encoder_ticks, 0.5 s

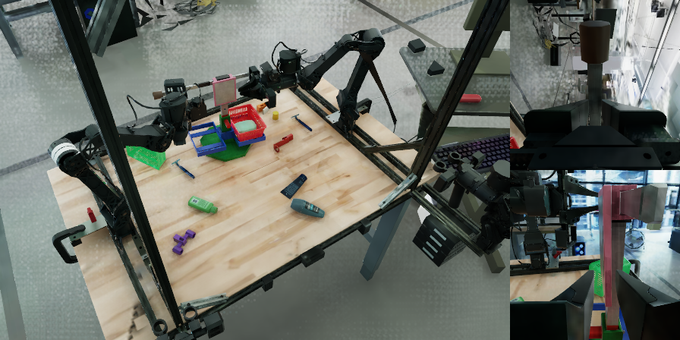R joints -30 80 30 49 -21 -1, 156 -77 235, 17 98 -1, 98 -17 0, 16. L joints 10 77 41 35 -55 90, 199 132 288, 90 -43 0, 0 0 100, 14. Camera -791 462 1036, 57 -36 -74, -53 -85 0
1707,2961,2393,2604,1813,2042,16,2158,2926,2514,2441,1419,3067,14

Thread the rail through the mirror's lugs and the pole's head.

1707,2961,2393,2604,1813,2042,15,2132,3016,2587,2458,1392,3068,0
